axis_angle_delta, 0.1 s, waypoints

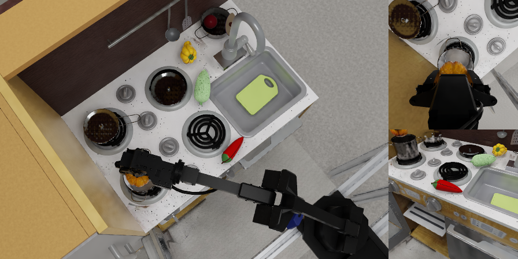R 384 289 136, 9 8 -99, -76 -64 -12, 52. Camera 198 284 1070, 19 -16 -97, -62 -79 1

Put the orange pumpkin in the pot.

position: -0.1 0.1 -2.4; rotation: -0.82 0.55 0.17 1.7; gripper: 4.7
